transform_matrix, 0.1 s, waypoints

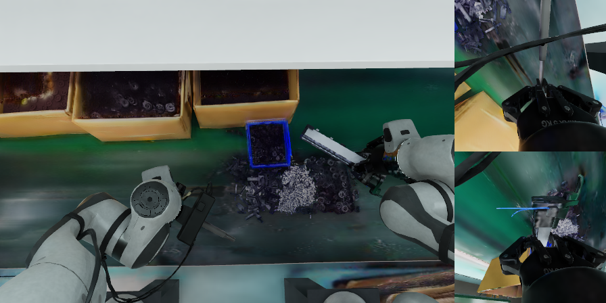R 422 -334 126, 16 23 -96, -83 55 -1, 33. L 306 167 71, 2 3 -100, -88 48 0, 11. Camera 241 17 1059, 22 0 -98, -1 -100 0
right matrix: -0.529 -0.833 0.163 0.422 -0.801 0.554 0.228 -0.334 -0.280 -0.010 -0.960 0.126; gripper: 0.033
left matrix: -0.479 -0.878 0.017 0.306 -0.877 0.479 0.026 0.167 -0.031 -0.002 -1.000 0.071; gripper: 0.011

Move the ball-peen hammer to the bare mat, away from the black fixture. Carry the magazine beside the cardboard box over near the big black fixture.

right matrix: -0.443 -0.886 0.137 0.398 -0.850 0.464 0.251 -0.283 -0.286 -0.006 -0.958 0.134; gripper: 0.000
left matrix: -0.345 -0.938 0.013 0.267 -0.938 0.346 0.029 0.117 -0.032 -0.002 -0.999 0.060; gripper: 0.000
